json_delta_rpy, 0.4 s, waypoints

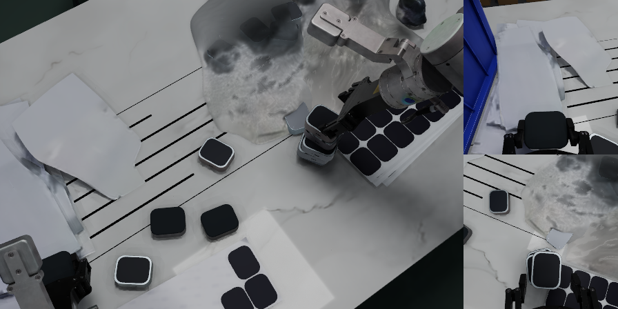R 444 -287 145, 40 22 -89, 48 -88 0, 61. L 442 197 94, 80 -5 -60, -7 -100 0, 58. Camera 155 65 864, 38 -21 -90, -49 -87 0

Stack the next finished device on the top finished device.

{"right": {"position": {"x": 10.0, "y": 6.4, "z": -32.9}, "rotation": {"roll": -3.3, "pitch": 4.6, "yaw": -5.2}, "grip": 0.88}, "left": {"position": {"x": 0.0, "y": 0.1, "z": 0.0}, "rotation": {"roll": -0.1, "pitch": 0.0, "yaw": 0.0}, "grip": 0.23}}
